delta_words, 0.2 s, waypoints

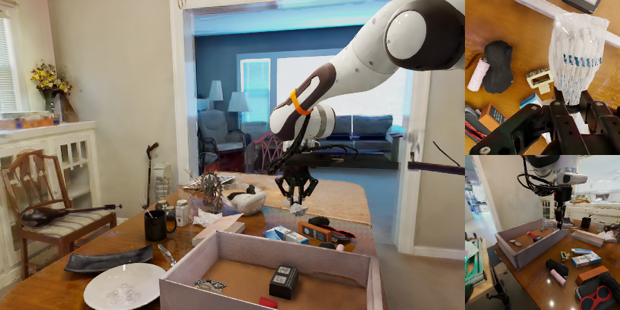R 199 346 944, 0 100 -4, -100 0 -1, 21. Camera 539, 0 19 98, 100 1 0

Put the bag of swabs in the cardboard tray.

R left 2 up 5 near 11 tipaway 2 cw 1 close 21
